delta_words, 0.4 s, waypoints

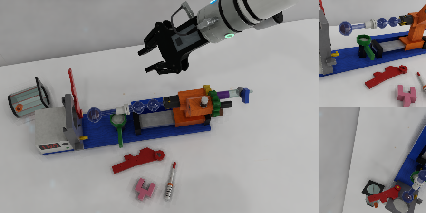R -18 524 363, -67 74 8, 40 45 -80, 25. L -72 740 118, 31 54 78, 95 -14 -28, 21. Camera 785, 0 89 46, 100 0 0

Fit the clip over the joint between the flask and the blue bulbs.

R right 0 open 1 L right 5 down 19 near 16 tipaway 6 cw 7 tipleft 6 open 1
